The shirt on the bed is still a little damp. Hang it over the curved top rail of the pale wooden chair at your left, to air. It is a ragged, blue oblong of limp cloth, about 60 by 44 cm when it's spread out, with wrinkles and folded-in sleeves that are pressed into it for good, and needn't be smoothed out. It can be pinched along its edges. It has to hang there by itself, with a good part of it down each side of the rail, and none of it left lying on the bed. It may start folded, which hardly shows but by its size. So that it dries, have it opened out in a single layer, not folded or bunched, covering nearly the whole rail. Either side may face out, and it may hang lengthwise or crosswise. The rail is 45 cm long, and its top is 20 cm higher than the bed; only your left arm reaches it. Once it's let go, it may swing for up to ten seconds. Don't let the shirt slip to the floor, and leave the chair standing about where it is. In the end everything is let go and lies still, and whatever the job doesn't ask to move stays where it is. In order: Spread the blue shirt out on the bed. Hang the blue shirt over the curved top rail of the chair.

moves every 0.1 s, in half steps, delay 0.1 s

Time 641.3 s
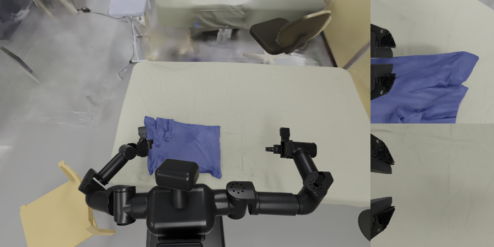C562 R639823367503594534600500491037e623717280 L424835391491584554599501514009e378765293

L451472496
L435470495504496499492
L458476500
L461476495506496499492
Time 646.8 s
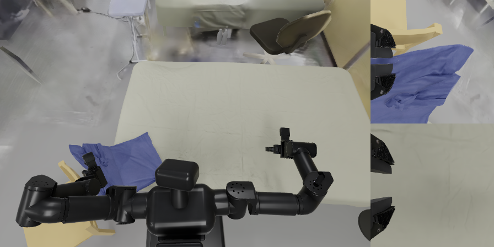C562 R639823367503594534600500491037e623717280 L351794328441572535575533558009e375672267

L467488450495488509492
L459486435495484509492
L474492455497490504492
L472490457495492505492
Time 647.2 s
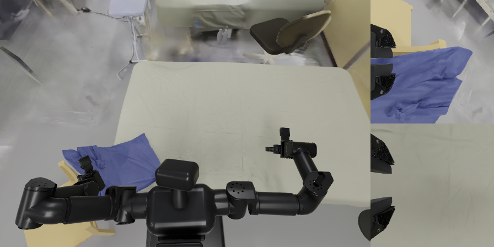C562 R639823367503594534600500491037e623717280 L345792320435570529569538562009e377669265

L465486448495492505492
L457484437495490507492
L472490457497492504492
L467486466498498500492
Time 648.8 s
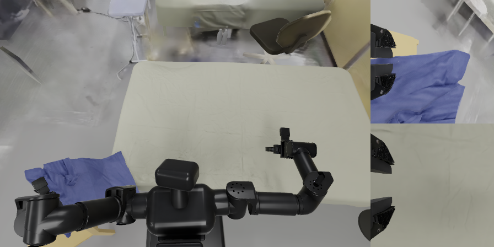C562 R639823367503594534600500491037e623717280 L310773286434571523566540564009e396655255

L449466450496490499492
L449464450498490500492
L447468451498490500492
L446474447498488498492
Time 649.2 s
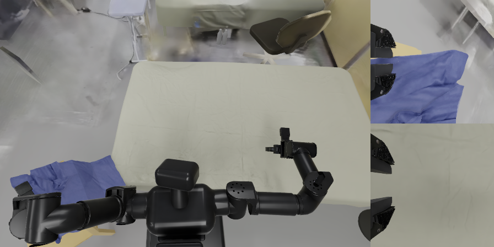C562 R639823367503594534600500491037e623717280 L300767278434572519562540567009e397655255

L454478456498490498492
L458512461499492494492
L459542463502494488492
L467546468502494488492
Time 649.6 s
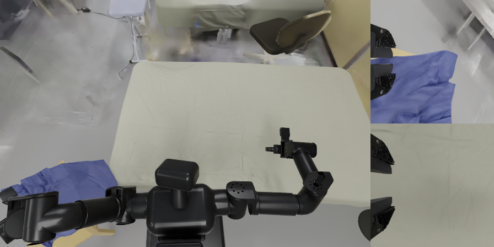C562 R639823367503594534600500491037e623717280 L291766271435575515560537571009e394657256

L470548472503494490492
L472558473504496487492
L474562475504496485492
L477562477506496483492
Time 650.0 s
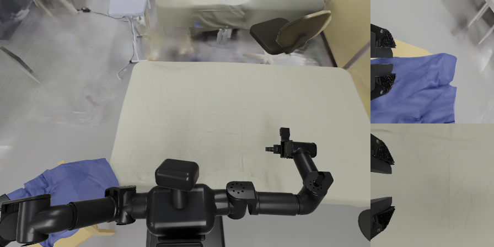C562 R639823367503594534600500491037e623717280 L286777266443580517562529573009e384665255

L479566479508496483492
L481566480506496483492
L486568484506498483492
L488570487508498483492e461562493
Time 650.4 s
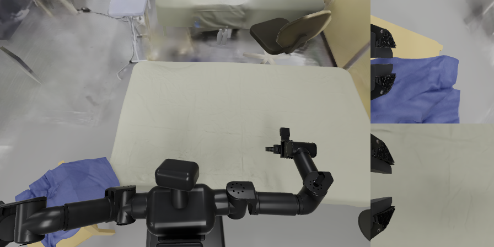C562 R639823367503594534600500491037e623717280 L282790264453586521564517575009e375676254

L494570487506498483492
L497570492506498483492
L501572496508498483492
L503570496508498483492
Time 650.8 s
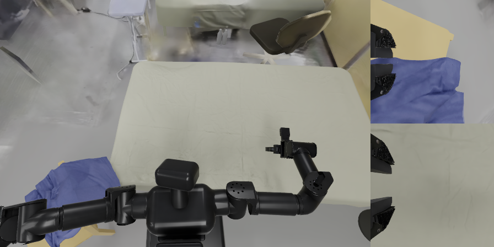C562 R639823367503594534600500491037e623717280 L282804263464590526565504576009e367688254

L506570497506498483492
L510570501506500481492
L513568504506500483492
L515566506506500483492
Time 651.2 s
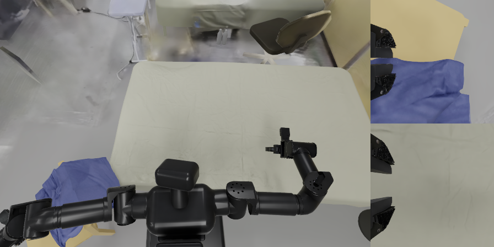C562 R639823367503594534600500491037e623717280 L284818264476592531564491576009e362703257

L521568509508500481492
L522566511506500483492
L526564513506502485492
L529560518506502483492
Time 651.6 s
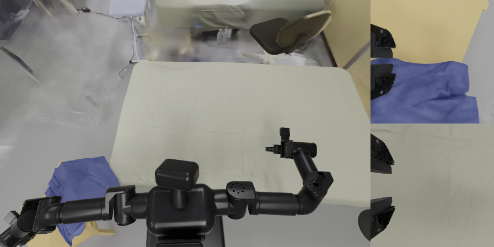C562 R639823367503594534600500491037e623717280 L288831267488592537563478575009e359719261

L530560516504502483492
L530552516504502485492
L530544512502504488492
L525536509501504490492
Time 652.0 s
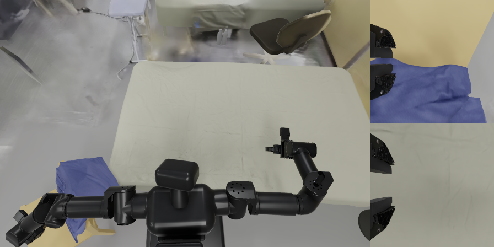C562 R639823367503594534600500491037e623717280 L294842272499591542561467572009e360735266

L521530505501502490492
L519522506499504492492
L516518502495506495492e513530492
L510512503
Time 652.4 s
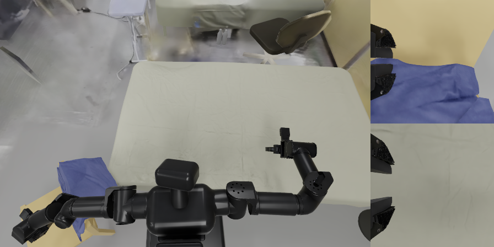C562 R639823367503594534600500491037e623717280 L299847275506590543560463571009e364747265

L513512504499502496492
L513512506499502496492
L513512506499502494492
L511510507499502494492
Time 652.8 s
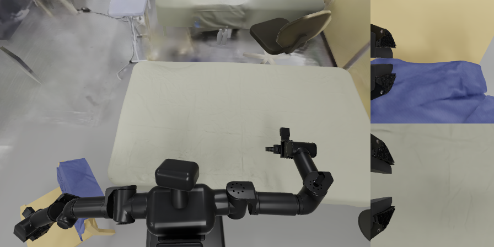C562 R639823367503594534600500491037e623717280 L301849276508590542561462570009e365749265

L508508503
L504506501
L502504500
hold
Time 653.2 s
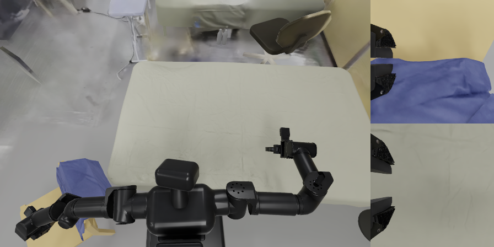C562 R639823367503594534600500491037e623717280 L302850277509590542561462569009e365750265

hold
hold
hold
hold
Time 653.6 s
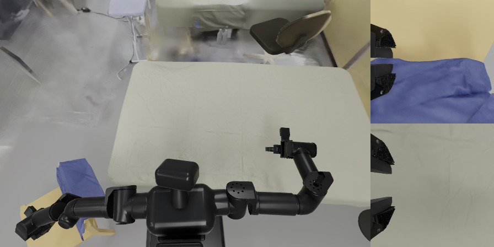C562 R639823367503594534600500491037e623717280 L302850276510591541561462570009e365750265

hold
hold
hold
hold
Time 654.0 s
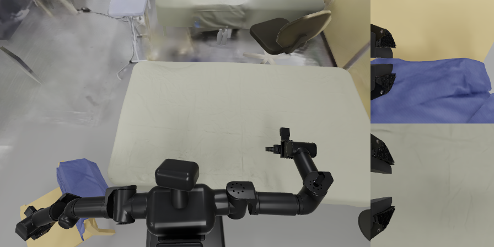C562 R639823367503594534600500491037e623717280 L302850276510591541561462570009e365750265

hold
hold
hold
hold
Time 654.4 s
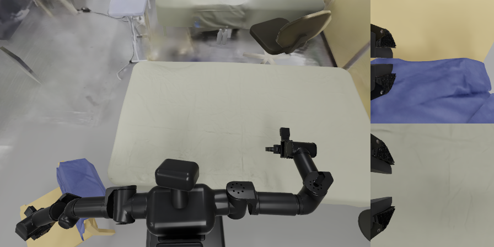C562 R639823367503594534600500491037e623717280 L302850276510591541561462570009e365750265

hold
hold
hold
hold
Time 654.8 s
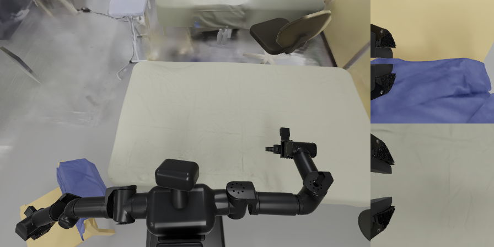C562 R639823367503594534600500491037e623717280 L302850276510591541561462570009e365750265

L500500500500500500530
L500500500500500500530
L500500500500500500525
L500500500500500500510
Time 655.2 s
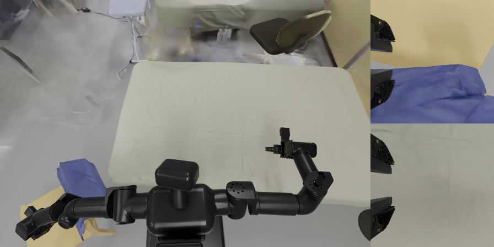C562 R639823367503594534600500491037e623717280 L302850276510591541561462570031e365750265

hold
hold
hold
hold
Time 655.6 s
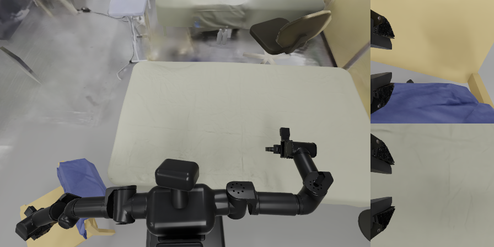C562 R639823367503594534600500491037e623717280 L302850276510591541561462570037e365750265

L490480487
L482460474
L475442463
L477438465
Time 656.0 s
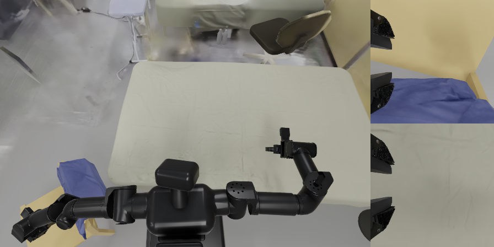C562 R639823367503594534600500491037e623717280 L301845274510590542561461569037e364748264

L477430467
L477422467
L477418467
L479416466e484432500
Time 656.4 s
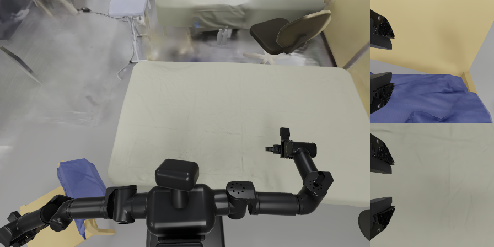C562 R639823367503594534600500491037e623717280 L296830268510590542561461569037e362740263

L487450482e488452502
L493484495e494476503
hold
hold
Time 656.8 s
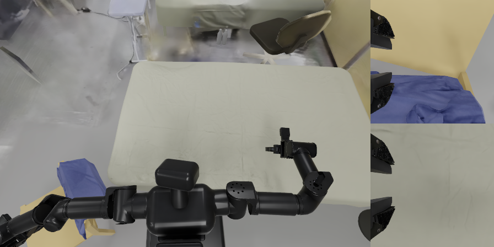C562 R639823367503594534600500491037e623717280 L294822265510590541560461570037e360734263

hold
hold
hold
hold
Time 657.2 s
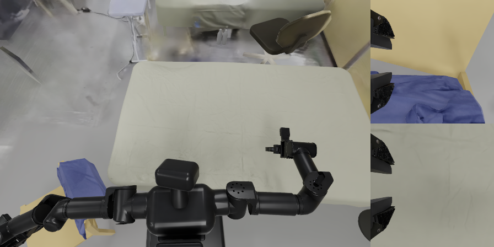C562 R639823367503594534600500491037e623717280 L294822265510590541560461570037e360733263

hold
hold
hold
hold
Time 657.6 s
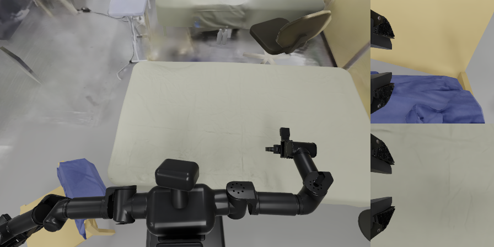C562 R639823367503594534600500491037e623717280 L294822265510590541561462570037e360733263

hold
hold
hold
hold
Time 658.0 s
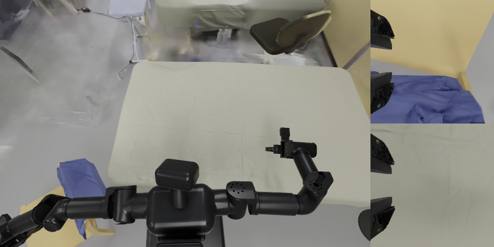C562 R639823367503594534600500491037e623717280 L294822265510590541561462570037e360733263

hold
hold
hold
hold
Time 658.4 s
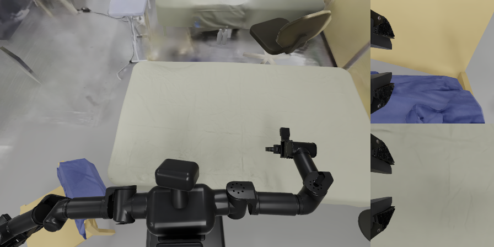C562 R639823367503594534600500491037e623717280 L294822265510590541561462570037e360733263

done
